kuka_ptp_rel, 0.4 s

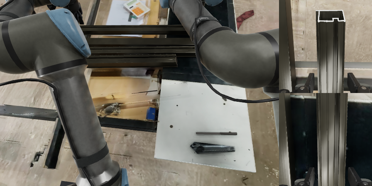R joints -71 -147 -48 -77 89 -76, 830 -117 28, -1 0 -100, 100 7 -1, 56. L joints -67 -142 -56 -73 89 -71, 794 441 31, 0 0 -100, 100 7 0, 56. Camera 75 -2 751, 45 11 -89, 12 -99 -6

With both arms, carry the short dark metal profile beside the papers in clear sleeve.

R: PTP_REL {A1 0.71, A2 5.25, A3 1.90, A4 -7.33, A5 -0.18, A6 0.65}
R: GRIP(87.3)
L: PTP_REL {A1 0.73, A2 5.23, A3 2.38, A4 -7.89, A5 0.02, A6 0.75}
L: GRIP(87.3)
